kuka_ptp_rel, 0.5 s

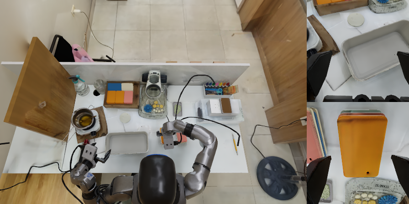R joints -89 -42 85 2 -15 -33 69, 247 -53 85, 0 -1 -100, -12 99 -1, 75. L joints 17 40 72 -48 -12 76 -83, 158 272 185, 72 -34 -60, -37 -92 8, 82. Camera 67 27 1037, 37 -1 -93, 1 -100 1

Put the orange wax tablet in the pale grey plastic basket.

R: PTP_REL {A1 1.38, A2 1.19, A3 0.38, A4 1.79, A5 -2.06, A6 -0.39, A7 -1.45}
R: GRIP(76.3)
